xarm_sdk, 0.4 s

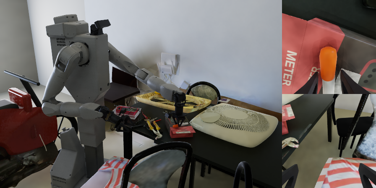R 438 -248 138, 92 -1 -39, -2 -100 -2, 89. L 707 6 84, -1 1 -100, -71 71 1, 32. Camera 978 -1608 907, -31 89 -34, 95 33 0
right.set_servo_cartesian([437.7, -247.8, 137.9, -176.7, -67.2, -4.1])
right.set_gripper_position(839)
left.set_servo_cartesian([707.2, 6.4, 84.0, 179.2, 0.0, -135.0])
left.set_gripper_position(299)

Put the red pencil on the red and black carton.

right.set_servo_cartesian([439.7, -247.0, 138.9, -176.7, -67.2, -4.1])
right.set_gripper_position(845)
left.set_servo_cartesian([709.3, 5.4, 88.5, 179.8, 0.4, -134.8])
left.set_gripper_position(317)
